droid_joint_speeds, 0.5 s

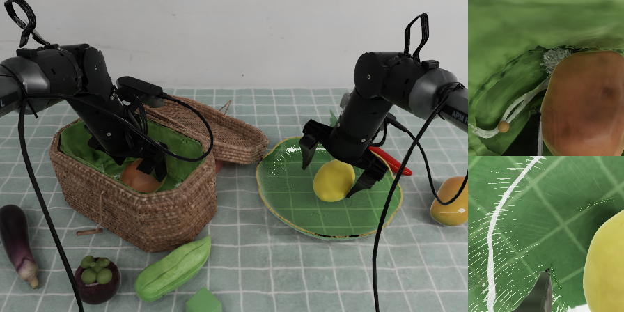R joints 13 134 -115 6 65 51, 491 -151 49, 14 13 -98, -61 -77 -19, 84. L joints -10 124 -102 -10 55 25, 491 170 76, 26 -19 -95, -54 -84 2, 81. Camera 13 23 526, 74 -1 -67, -1 -100 1

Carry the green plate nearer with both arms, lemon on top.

[-0.01, -0.08, -0.02, 0.00, 0.08, -0.04, 0.15, -0.03, -0.08, -0.26, 0.05, 0.31, 0.13, 0.64]
